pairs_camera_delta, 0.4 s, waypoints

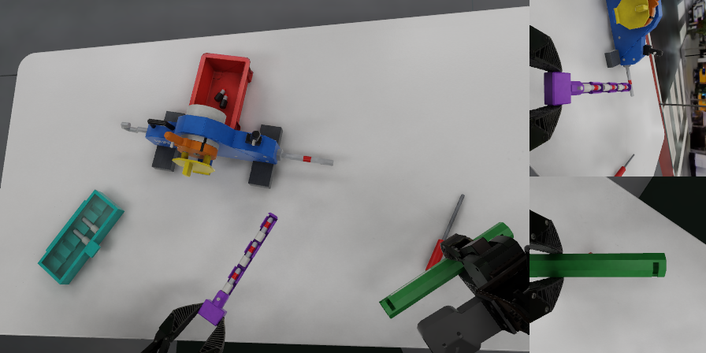R 282 126 709, 0 7 100, -55 -83 6, 27. L -87 223 780, 58 -65 49, 81 50 -29, 38. Camera 862, -20 -24 -95

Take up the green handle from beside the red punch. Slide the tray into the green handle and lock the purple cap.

R: position x=-52 y=-72 z=+3 rotation rx=+22.9 ry=-16.4 rz=-1.7 grip=-26 | L: position x=-59 y=-30 z=-43 rotation rx=+2.5 ry=+3.3 rz=+12.6 grip=-38
